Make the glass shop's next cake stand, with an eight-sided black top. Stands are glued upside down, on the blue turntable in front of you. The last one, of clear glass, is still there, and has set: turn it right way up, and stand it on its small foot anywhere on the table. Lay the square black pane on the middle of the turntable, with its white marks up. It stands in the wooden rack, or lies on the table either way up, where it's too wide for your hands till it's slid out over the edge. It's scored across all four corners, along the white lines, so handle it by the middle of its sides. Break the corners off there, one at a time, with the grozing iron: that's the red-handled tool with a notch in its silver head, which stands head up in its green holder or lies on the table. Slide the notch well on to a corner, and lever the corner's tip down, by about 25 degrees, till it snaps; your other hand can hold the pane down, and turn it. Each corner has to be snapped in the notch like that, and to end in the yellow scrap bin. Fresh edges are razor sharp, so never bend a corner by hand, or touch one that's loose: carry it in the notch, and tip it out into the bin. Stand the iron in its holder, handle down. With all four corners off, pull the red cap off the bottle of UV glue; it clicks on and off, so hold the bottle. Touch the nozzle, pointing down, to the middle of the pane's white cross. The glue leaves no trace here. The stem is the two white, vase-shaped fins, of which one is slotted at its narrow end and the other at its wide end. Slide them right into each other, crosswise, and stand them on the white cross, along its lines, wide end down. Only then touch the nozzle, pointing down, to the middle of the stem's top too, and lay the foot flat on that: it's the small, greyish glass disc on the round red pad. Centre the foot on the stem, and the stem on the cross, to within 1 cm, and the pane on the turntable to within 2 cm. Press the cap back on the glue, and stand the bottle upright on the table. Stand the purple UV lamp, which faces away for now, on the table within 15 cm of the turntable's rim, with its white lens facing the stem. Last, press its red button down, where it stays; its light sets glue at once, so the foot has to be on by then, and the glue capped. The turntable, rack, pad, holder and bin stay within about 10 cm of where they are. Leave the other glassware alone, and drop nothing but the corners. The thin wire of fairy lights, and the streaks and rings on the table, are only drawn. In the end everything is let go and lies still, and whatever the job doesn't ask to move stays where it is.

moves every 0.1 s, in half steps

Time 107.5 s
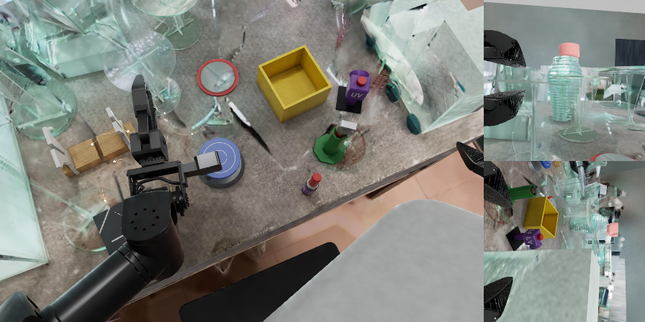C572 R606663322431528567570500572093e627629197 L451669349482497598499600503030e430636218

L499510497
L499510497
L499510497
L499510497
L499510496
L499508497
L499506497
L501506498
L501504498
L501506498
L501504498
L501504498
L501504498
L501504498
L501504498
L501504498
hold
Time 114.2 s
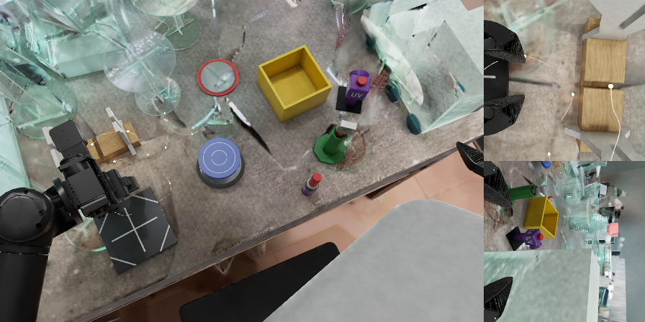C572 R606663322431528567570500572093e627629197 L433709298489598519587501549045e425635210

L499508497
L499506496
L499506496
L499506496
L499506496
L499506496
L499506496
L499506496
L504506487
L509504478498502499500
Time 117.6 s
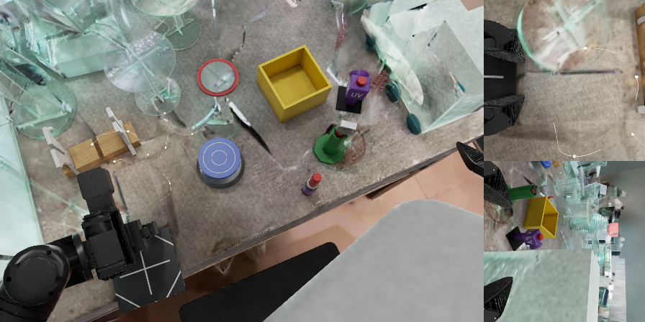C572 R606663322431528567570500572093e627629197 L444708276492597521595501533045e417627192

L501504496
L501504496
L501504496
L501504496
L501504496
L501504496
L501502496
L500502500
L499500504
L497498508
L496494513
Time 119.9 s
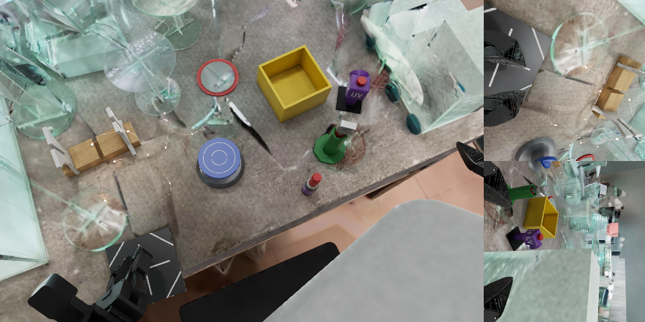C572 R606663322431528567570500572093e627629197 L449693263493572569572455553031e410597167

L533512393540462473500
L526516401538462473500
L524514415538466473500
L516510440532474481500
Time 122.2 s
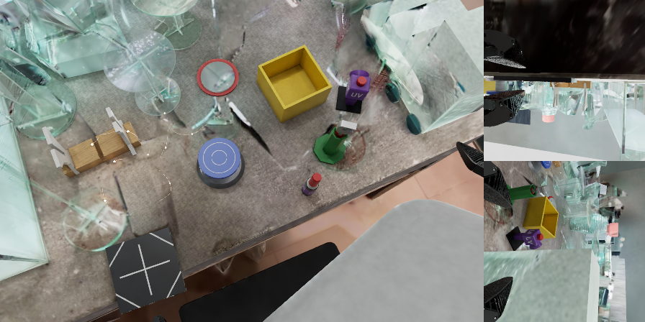C572 R606663322431528567570500572093e627629197 L458707234469501595499400501031e455631141

hold
hold
hold
L497500509
L494500517
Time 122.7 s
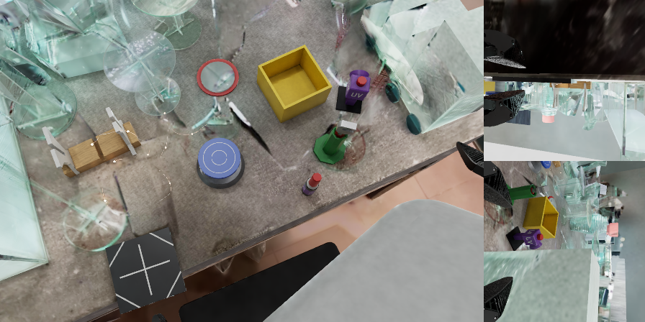C572 R606663322431528567570500572093e627629197 L458708235469502595499400502031e455631142

L491498527
L489498532501498503500
L486498535
L489498534
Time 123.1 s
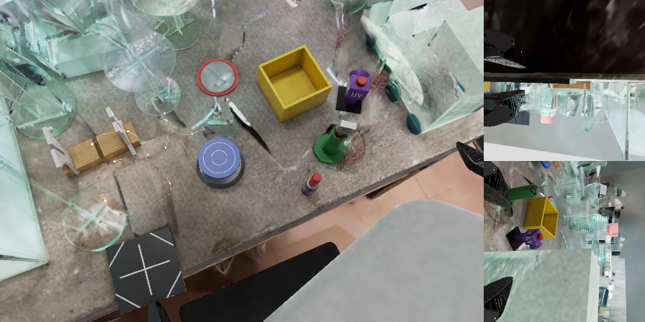C572 R606663322431528567570500572093e627629197 L456708241468501595500400501031e455633144

L491498528
L492498523
L494498513
L496498505
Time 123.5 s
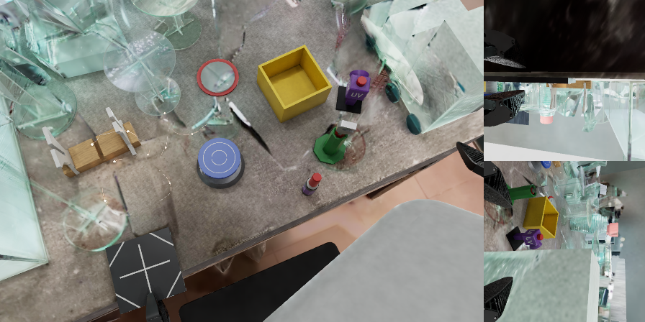C572 R606663322431528567570500572093e627629197 L455708245468501595500400501031e455634145

L499500502500500500470
L499500502500500500470
L500500500500500500480
L498502499500498500493
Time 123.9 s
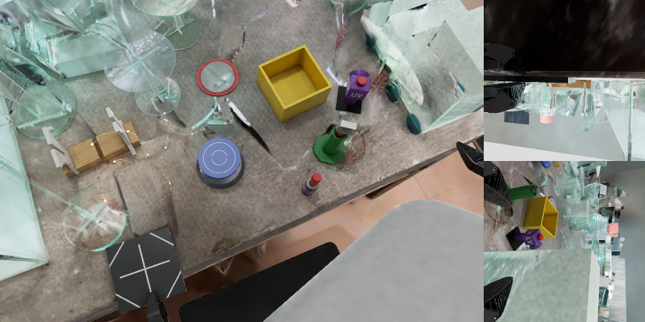C572 R606663322431528567570500572093e627629197 L455707245468500595500400501008e455635145

L498502499500498500493
L498502499500500500493
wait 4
L499490497
L499480497
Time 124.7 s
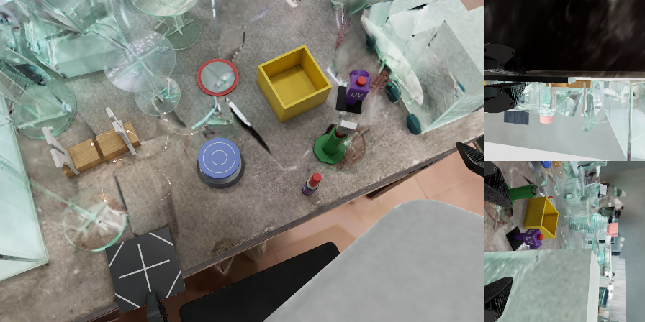C572 R606663322431528567570500572093e627629197 L455707245468501595500400501008e454634145

L501460498
L501444503
L510432516
L519428525
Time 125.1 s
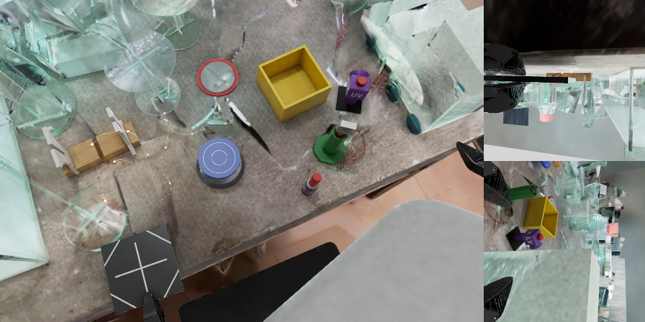C572 R606663322431528567570500572093e627629197 L455700245468502595500400503008e451630142

L540432551506502500493
L558444572505504497493
L562454588508508496493
L560458591507512498493e524536523
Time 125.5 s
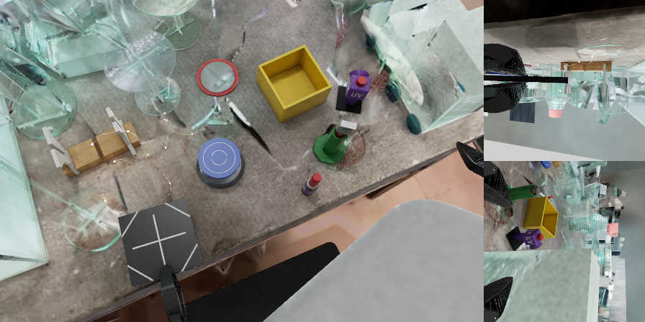C572 R606663322431528567570500572093e627629197 L466690260473502596499400502008e453633145

L557470597506518500493e517536531
L554476598507520498493
L547482600504520501493
L554482600504522499493
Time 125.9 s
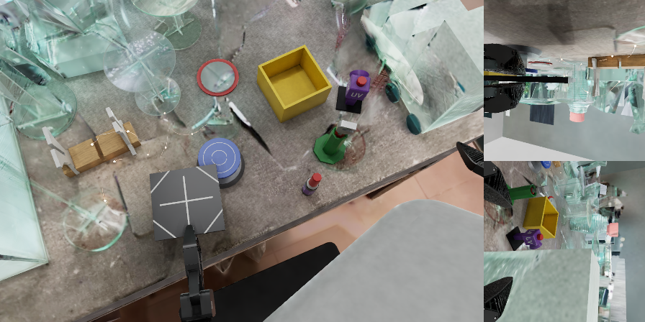C572 R606663322431528567570500572093e627629197 L476689277485503599499400503008e454640151

L552480597506522500493
L549480594506522500493
L542482577506518502493
L536482564505514504493e513524538
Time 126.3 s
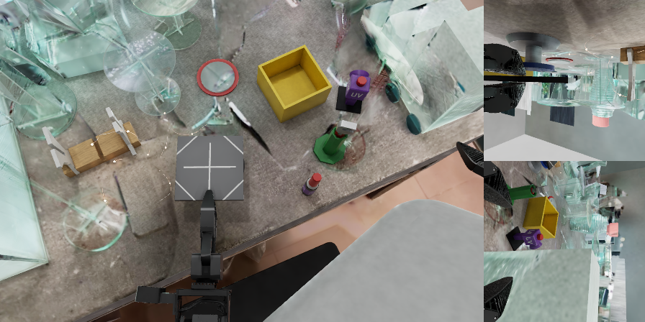C572 R606663322431528567570500572093e627629197 L487688296502502600499400502008e453647163

L528486543504508501493e516516522
L513484530504502501493
L505486516
L506484506
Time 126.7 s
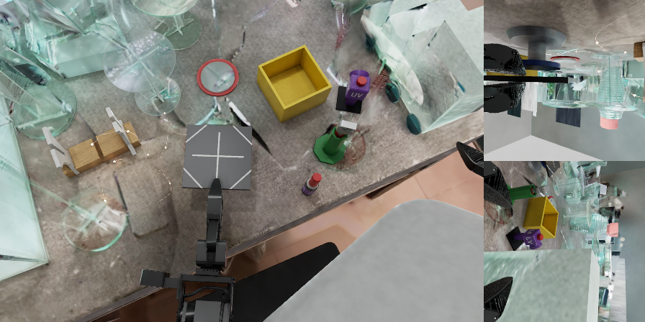C572 R606663322431528567570500572093e627629197 L489688301504502600500400502008e455649166

L503486503
L503486503
L503486503
L503486503
L503486503
L503486503
L501488503
L501492503
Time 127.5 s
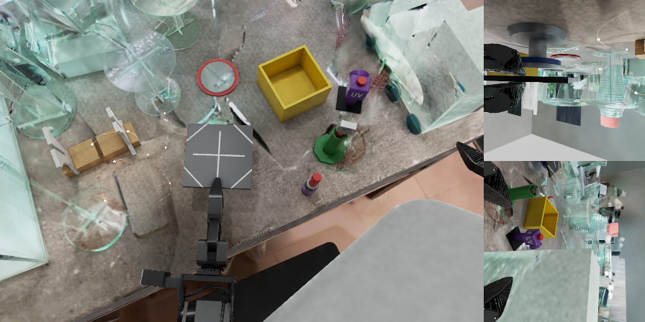C572 R606663322431528567570500572093e627629197 L489687301504501600500400501008e455649166

L499496502
L499496502
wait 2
L500502500
L500508500
L500516500
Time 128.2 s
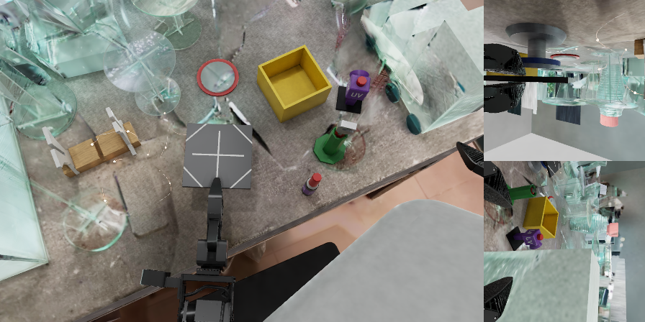C572 R606663322431528567570500572093e627629197 L489688301504501600501400501008e455649167

L502518501
L502520501
L502520501
L500518500
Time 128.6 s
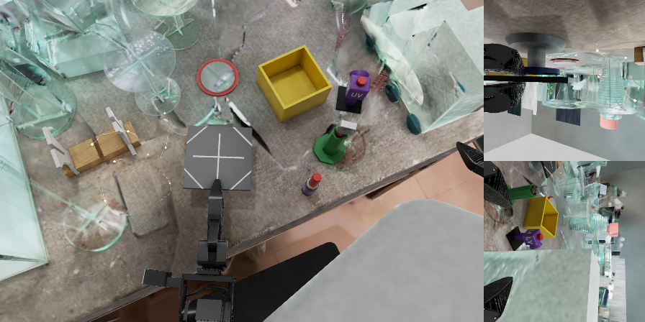C572 R606663322431528567570500572093e627629197 L489691301504501600501400501008e456650168

L500514500
L502508501
hold
L502502501500502500519
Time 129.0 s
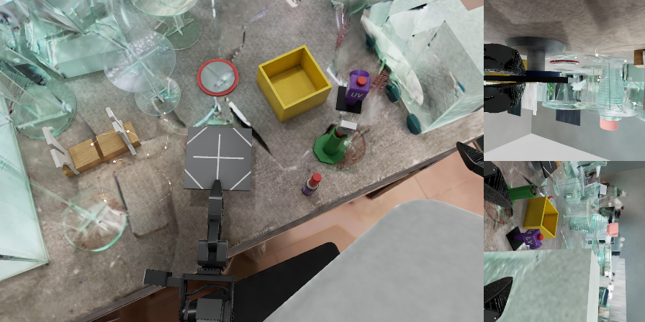C572 R606663322431528567570500572093e627629197 L489692301504500600501400500009e456650168

L502502501500502500519
L501506498500502500516
L499510496498500499506
L497514495
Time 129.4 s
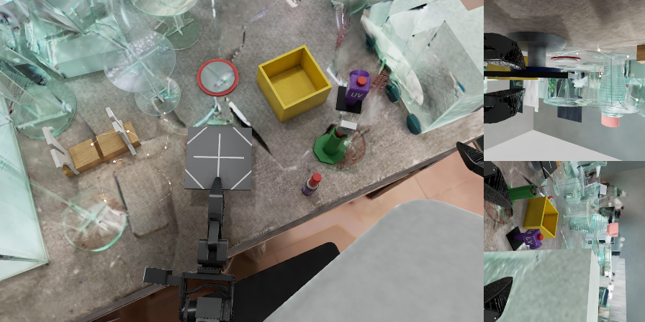C572 R606663322431528567570500572093e627629197 L489691302505498600500400498026e456650169

L497512495
L497512495
L497514495
L497514495
L497514495
L497514495
L497514495
L497514495
L499512496
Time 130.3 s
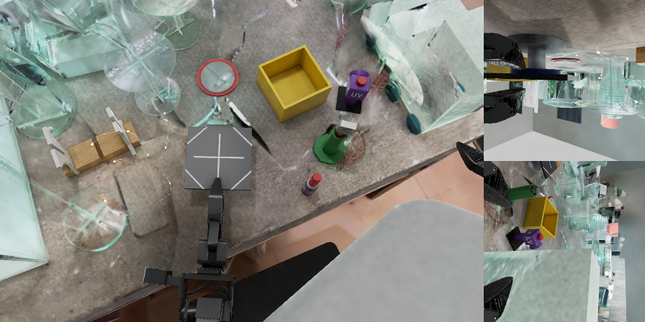C572 R606663322431528567570500572093e627629197 L489692301505499600500400499026e456650169

L499506497
hold
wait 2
L499502491
L499502483
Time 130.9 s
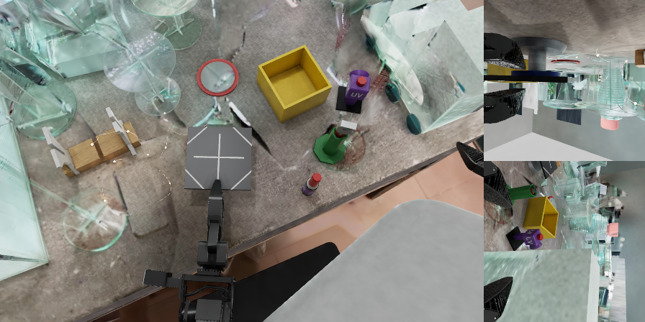C572 R606663322431528567570500572093e627629197 L489693300505500600500400500026e456650168

L498502468
L497500457
L514478452508516515500
L532454454516530528500
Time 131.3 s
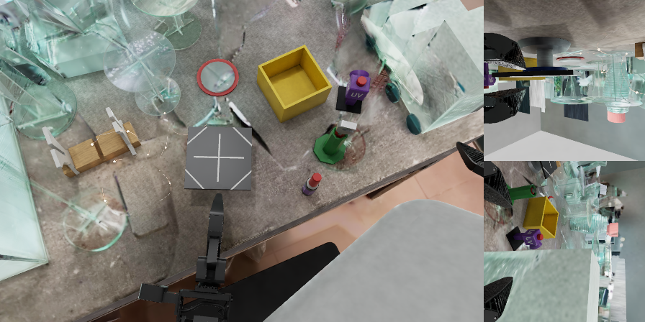C572 R606663322431528567570500572093e627629197 L491689292512496599508400495026e451646164

L545442471522538537500
L557438485524544542500
L555444505528546543500
L553458518528548543500e453492548
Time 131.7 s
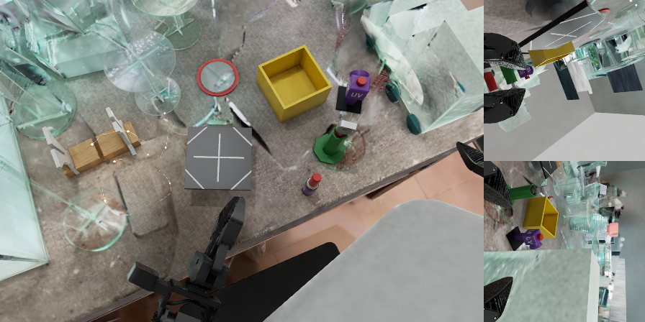C572 R606663322431528567570500572093e627629197 L501679289541488591529408475026e440641167

L553472530531548542500e467502563
L545480542531546540500
L546486547531546542500
L553486545531546540500
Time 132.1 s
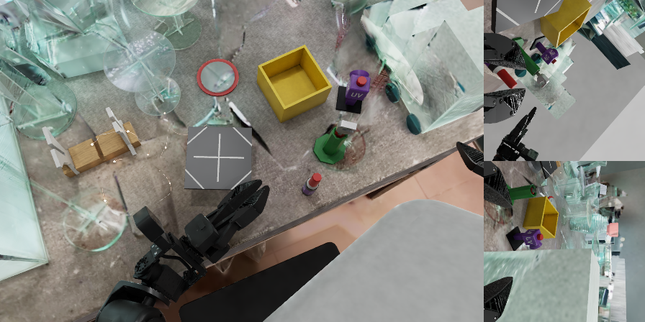C572 R606663322431528567570500572093e627629197 L513675295573489567540428444026e433642182

L554486547531546540519
L555486550531548542519
L554482554533546540513
L555480556533546540505e519488628
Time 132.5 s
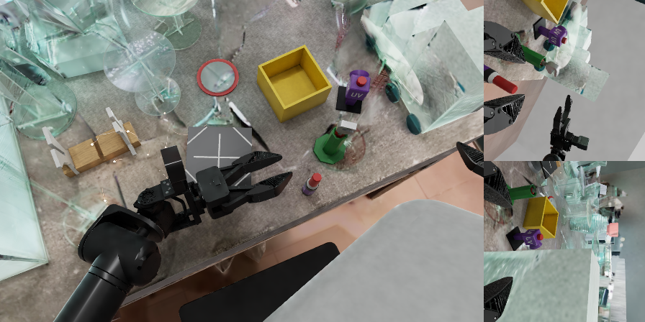C572 R606663322431528567570500572093e627629197 L525673305594505532532459414044e433641209

L560484555531546542500
L560480562531546542500
L560482562529546541500
L558482561529544541500
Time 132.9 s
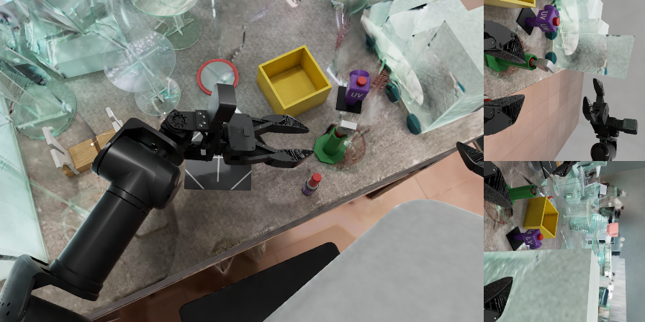C572 R606663322431528567570500572093e627629197 L537671316595531504508486401044e441634235

L550488552526538536500
L544488546522532530500
L530496531514520521500
L518494521508512513500
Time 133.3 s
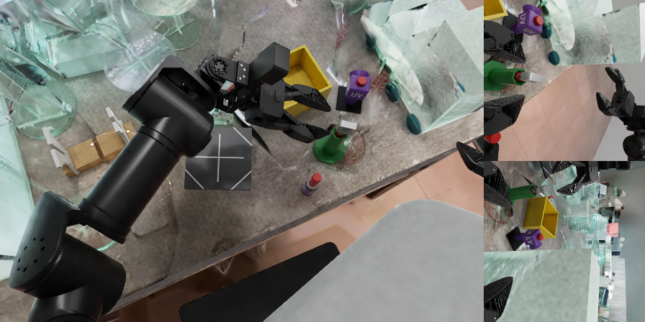C572 R606663322431528567570500572093e627629197 L545668324587548491490499400044e451624252

L506502508502506507500
L503500503
hold
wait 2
L507508498
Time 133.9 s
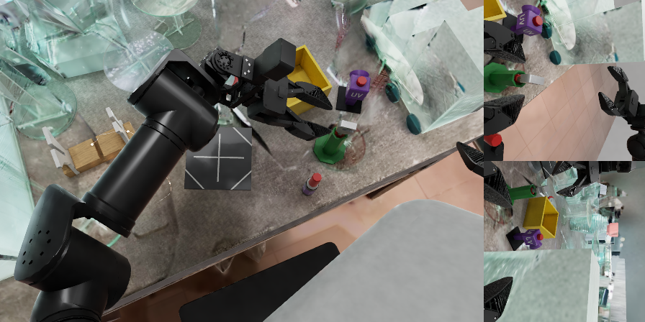C572 R606663322431528567570500572093e627629197 L545669325586550490489499401044e453623254

L513512498
L524516497500498500500
L531520495
L532522492
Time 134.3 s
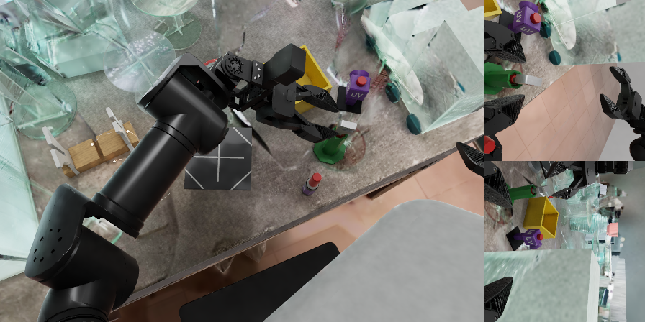C572 R606663322431528567570500572093e627629197 L550672325586550491490500401044e456624254

L532522494500498500500
L527520496
L523516495
L513510498
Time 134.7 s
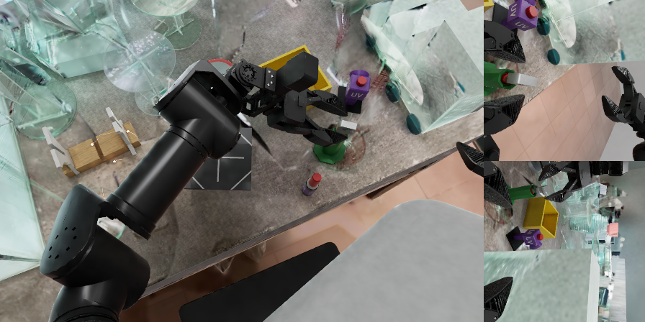C572 R606663322431528567570500572093e627629197 L554674324586550492490500400044e458625254

L505504497e497494503
L501502498498498499460e493494502
L496502501499498502460
L497502501500500500467
